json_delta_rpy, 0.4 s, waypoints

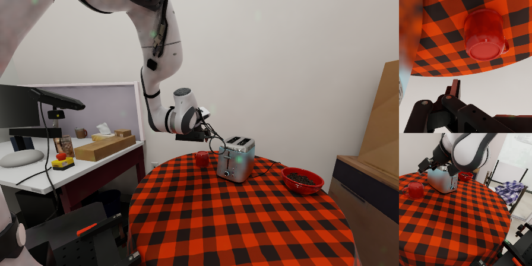R 667 231 183, 56 31 -77, -49 87 0, 90. Camera 139 -330 422, 67 70 -25, 72 -69 -1

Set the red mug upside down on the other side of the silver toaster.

{"arm": {"position": {"x": -1.9, "y": -1.2, "z": 5.3}, "rotation": {"roll": -0.2, "pitch": -0.1, "yaw": 0.0}}}
